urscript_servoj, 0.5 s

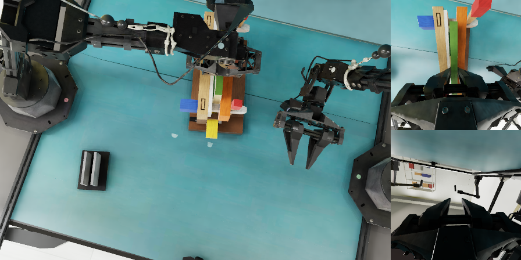R joints -36 19 40 53 98 13, -19 -214 127, -98 1 -20, 3 -98 -19, 31. L joints 11 23 -16 15 83 -90, 139 14 173, 24 5 -97, 17 -98 -1, 15. Camera -206 -21 979, 23 6 -97, 26 -97 0
servoj([-0.6351, 0.3274, 0.6998, 0.9304, 1.7169, 0.2338]) # right
rq_move(131) # right
servoj([0.1976, 0.4022, -0.2856, 0.2549, 1.4565, -1.5692]) # left
rq_move(196) # left

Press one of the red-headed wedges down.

servoj([-0.7999, 0.3259, 0.6969, 1.1894, 1.6727, 0.3215]) # right
rq_move(128) # right
rq_move(255) # left
